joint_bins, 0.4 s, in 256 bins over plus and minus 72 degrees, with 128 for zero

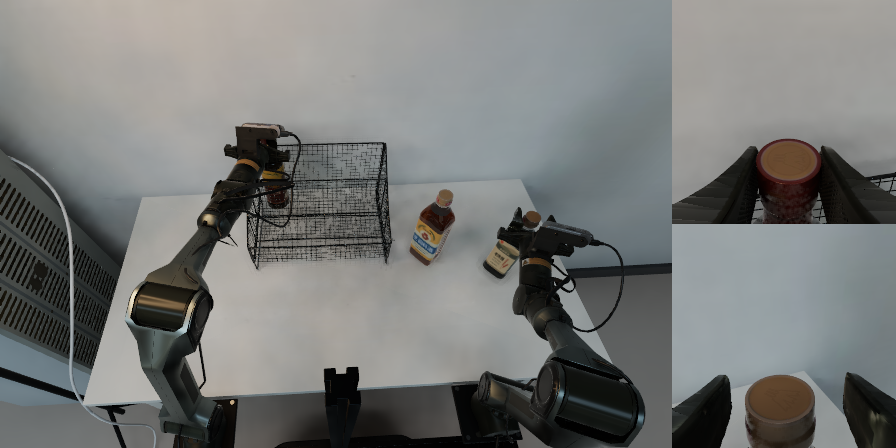R joints -22 70 -21 1 -39 -1, 336 -429 235, 92 -37 -11, -37 -93 0, 62. L joints -14 104 -84 0 -6 -3, 560 157 305, 95 -21 -21, -21 -98 1, 31. Camera -113 38 908, 57 -4 -82, -7 -100 0

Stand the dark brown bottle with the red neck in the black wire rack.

128 128 128 129 128 127 157 128 133 137 130 123 126 0
